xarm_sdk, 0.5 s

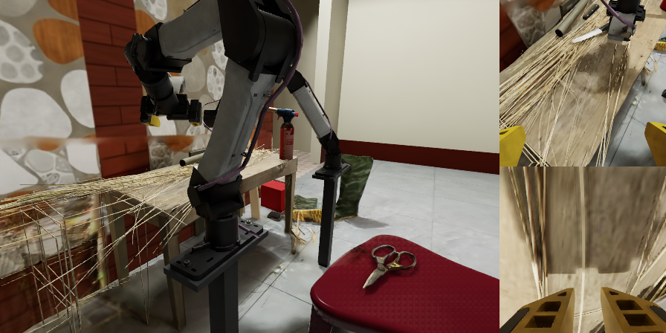R 359 -144 34, 0 0 -100, 96 29 0, 20. L 275 191 222, 45 -66 -60, -82 -57 1, 94. Camera -296 668 288, 55 -80 -25, -82 -57 0
right.set_servo_cartesian([359.2, -144.3, 33.5, -180.0, 0.0, 106.9])
right.set_gripper_position(184)
left.set_servo_cartesian([274.9, 191.1, 221.9, 179.3, -52.9, -54.8])
left.set_gripper_position(844)

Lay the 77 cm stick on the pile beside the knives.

right.set_servo_cartesian([356.6, -144.6, 16.7, -180.4, -0.1, 104.5])
right.set_gripper_position(185)
left.set_servo_cartesian([275.0, 191.0, 222.0, 179.1, -52.9, -54.6])
left.set_gripper_position(850)
